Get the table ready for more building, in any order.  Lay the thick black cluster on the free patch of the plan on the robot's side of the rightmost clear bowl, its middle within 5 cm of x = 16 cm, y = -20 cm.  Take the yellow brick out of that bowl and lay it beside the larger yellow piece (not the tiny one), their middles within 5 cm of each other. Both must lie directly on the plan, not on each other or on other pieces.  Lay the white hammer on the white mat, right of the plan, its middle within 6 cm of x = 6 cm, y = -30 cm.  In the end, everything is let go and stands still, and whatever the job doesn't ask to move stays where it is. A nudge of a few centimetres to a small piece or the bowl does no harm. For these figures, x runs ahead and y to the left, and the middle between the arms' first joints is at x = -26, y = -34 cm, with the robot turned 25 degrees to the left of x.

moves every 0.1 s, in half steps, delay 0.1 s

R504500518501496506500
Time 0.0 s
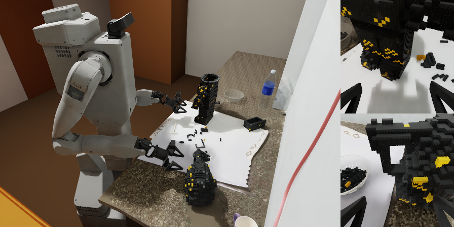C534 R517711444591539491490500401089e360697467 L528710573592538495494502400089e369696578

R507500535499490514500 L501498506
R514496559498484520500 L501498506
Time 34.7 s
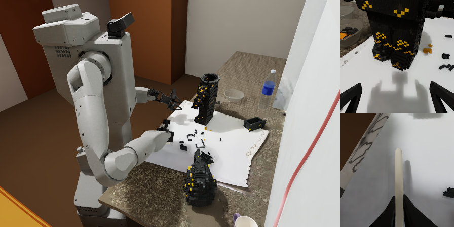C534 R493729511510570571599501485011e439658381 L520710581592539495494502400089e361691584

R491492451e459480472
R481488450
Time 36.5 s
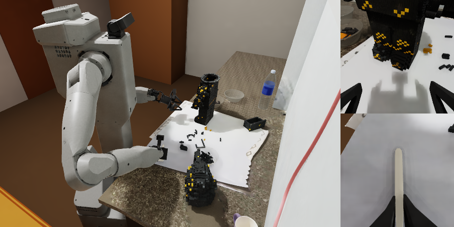C534 R485737487511569571599501485011e423648371 L520710581592539495494502400089e361691584

hold
hold
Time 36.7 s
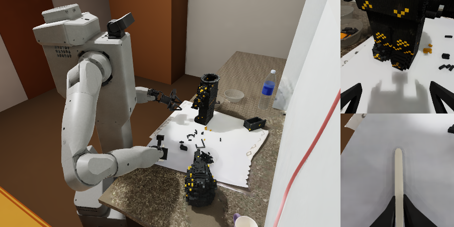C534 R485737487511569571599501485011e422648371 L520710581592539495494502400089e361691584

R502502500502500500523
R502502500500500500523
R502500500500500500518
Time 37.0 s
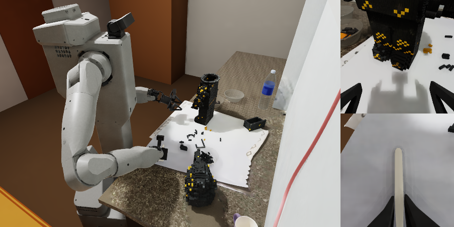C534 R486738486511569571599500484029e422648371 L520710581592539495494502400089e361691584

R500496504
R500496504
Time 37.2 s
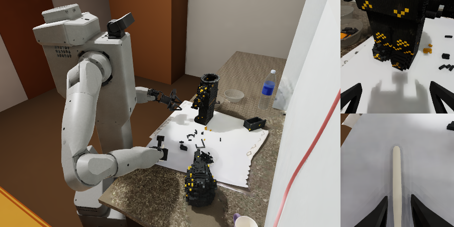C534 R485738486510570571599501484031e422648371 L520710581592539495494502400089e361691584

R502496504
R504496502
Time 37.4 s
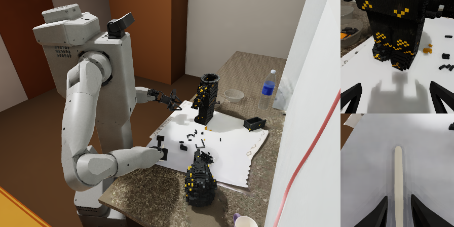C534 R485738487510569571599501485031e422648371 L520710581592539495494502400089e361691584

R504476496
R501456492
R498424476
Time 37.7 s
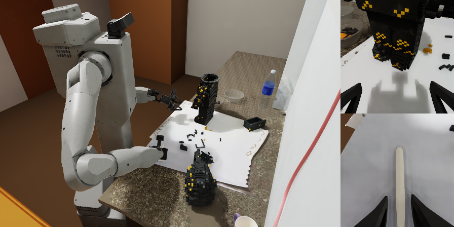C534 R484735487509569571599502486031e422646370 L520710581592539495494502400089e361691584

R504404457
R506416455
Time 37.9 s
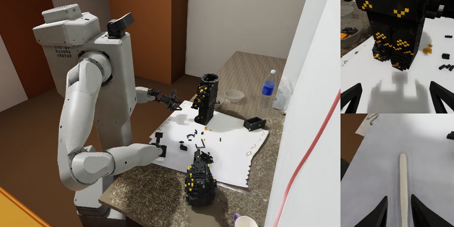C534 R484726484509569572599502486031e419641367 L520710581592539495494502400089e361691584

R503438464
R500470482
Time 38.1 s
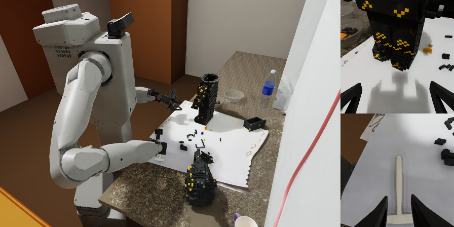C534 R485719480511570571599500485031e417636365 L520710581592539495494502400089e361691584

R497488494
R502496500
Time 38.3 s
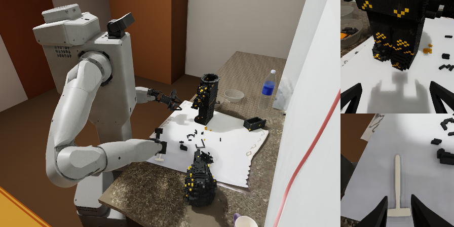C534 R484718479511570571599500485031e416634364 L520710581592539495494502400089e361691584

R502496500
hold
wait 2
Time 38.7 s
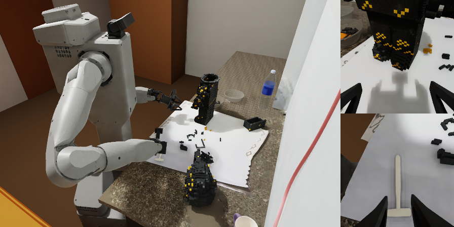C534 R484718479510570571599500485031e416634364 L520710581592539495494502400089e361691584

hold
hold
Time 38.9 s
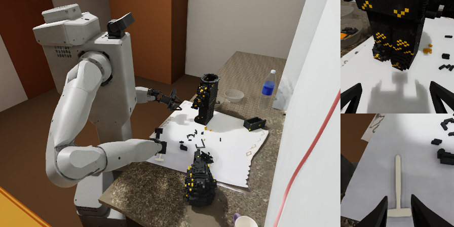C534 R484718479510570571599501485031e416634364 L520710581592539495494502400089e361691584

hold
hold
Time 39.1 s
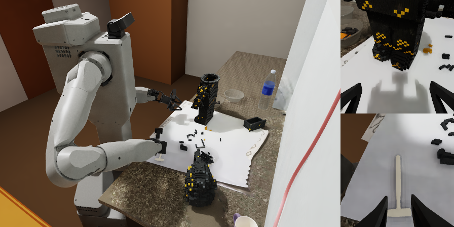C534 R484718479510570571599501485031e416634364 L520710581592539495494502400089e361691584

hold
hold
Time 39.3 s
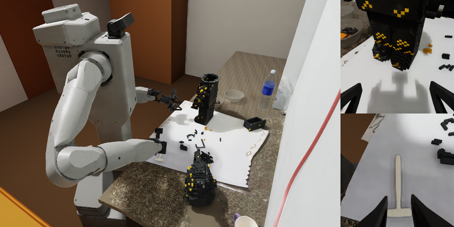C534 R484718479510570571599501485031e416634364 L520710581592539495494502400089e361691584

hold
hold
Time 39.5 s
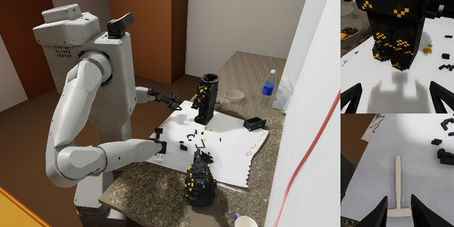C534 R484718479510570571599501485031e416634364 L520710581592539495494502400089e361691584

done
